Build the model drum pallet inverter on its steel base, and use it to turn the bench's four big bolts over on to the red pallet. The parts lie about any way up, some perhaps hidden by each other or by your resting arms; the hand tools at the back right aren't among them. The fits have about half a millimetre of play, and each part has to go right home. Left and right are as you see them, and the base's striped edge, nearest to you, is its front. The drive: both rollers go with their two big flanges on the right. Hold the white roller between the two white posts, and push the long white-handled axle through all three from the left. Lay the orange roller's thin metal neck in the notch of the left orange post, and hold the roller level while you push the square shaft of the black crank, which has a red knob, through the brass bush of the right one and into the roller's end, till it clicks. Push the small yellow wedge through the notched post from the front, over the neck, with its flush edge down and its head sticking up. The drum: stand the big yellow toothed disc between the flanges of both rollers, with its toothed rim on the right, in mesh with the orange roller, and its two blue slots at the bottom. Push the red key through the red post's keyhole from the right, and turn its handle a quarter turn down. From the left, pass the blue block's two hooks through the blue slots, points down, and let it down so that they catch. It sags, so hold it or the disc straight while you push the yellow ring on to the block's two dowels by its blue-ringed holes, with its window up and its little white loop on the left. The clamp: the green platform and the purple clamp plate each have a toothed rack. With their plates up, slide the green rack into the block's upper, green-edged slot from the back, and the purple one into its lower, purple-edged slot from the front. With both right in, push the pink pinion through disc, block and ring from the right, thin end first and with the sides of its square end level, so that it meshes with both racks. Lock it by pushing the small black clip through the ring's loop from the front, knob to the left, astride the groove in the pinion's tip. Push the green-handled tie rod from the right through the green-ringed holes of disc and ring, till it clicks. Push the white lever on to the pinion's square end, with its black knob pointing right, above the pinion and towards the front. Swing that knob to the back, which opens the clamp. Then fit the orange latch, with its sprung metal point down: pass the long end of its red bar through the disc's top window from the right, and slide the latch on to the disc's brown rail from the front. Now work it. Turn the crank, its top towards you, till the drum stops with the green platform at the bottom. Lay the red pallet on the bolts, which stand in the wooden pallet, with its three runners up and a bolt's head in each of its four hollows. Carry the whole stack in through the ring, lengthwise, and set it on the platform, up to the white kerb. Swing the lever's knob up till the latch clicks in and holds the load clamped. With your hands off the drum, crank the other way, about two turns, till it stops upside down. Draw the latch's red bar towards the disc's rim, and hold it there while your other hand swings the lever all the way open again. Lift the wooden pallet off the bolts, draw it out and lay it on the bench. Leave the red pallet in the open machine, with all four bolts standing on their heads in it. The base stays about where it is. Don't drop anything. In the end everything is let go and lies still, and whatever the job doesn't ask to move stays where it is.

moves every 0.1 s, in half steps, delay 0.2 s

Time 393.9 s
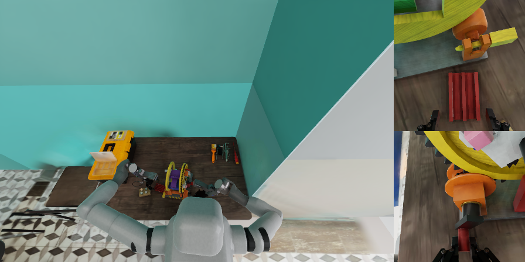C551 R491793328427568490512527595015e607741290 L421789351548586484467501405066e378692290

R503504520
R504502522
R504500516
R502500512
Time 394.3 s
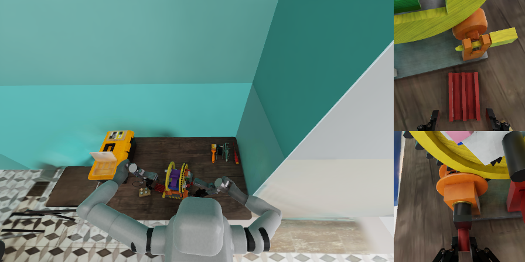C551 R492794330427568489512528595016e606741291 L421789351548586484467501405066e378692290

R502500510
R503500509
R503500508
R503500508
